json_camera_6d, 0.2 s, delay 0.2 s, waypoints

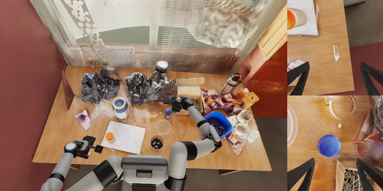R 228 96 1312, -29 45 84, 3 -88 48, 73. L -354 354 1073, 1 52 86, -24 83 -50, 88. Camera 1335, -1 -52 -86
{"right": {"position": [0.228, 0.096, 1.312], "rotation": [-0.955, -0.165, -0.245, 0.029, -0.878, 0.477], "gripper": 0.073}, "left": {"position": [-0.354, 0.354, 1.073], "rotation": [0.970, 0.203, -0.131, -0.241, 0.831, -0.501], "gripper": 0.088}}

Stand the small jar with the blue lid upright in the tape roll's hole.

{"right": {"position": [0.220, 0.107, 1.315], "rotation": [-0.942, -0.187, -0.277, 0.023, -0.863, 0.505], "gripper": 0.074}, "left": {"position": [-0.354, 0.353, 1.073], "rotation": [0.970, 0.207, -0.126, -0.243, 0.833, -0.497], "gripper": 0.090}}
